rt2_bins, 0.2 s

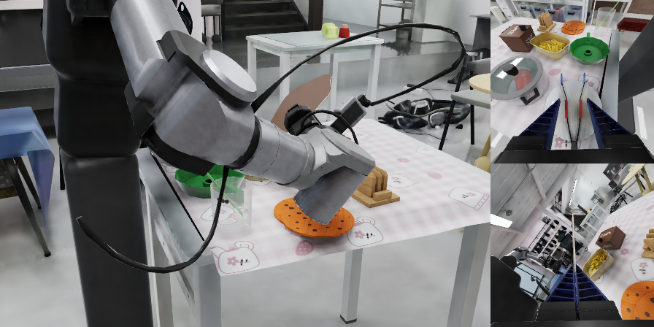R 327 -163 198, 35 93 7, 60 -17 -79, 3. L 174 268 80, 28 -77 -57, -94 -34 0, 56. Camera -142 -1011 495, 35 86 -37, 93 -38 -1

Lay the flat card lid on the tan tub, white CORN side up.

0 135 142 146 117 111 148 255 128 128 128 128 128 128 117
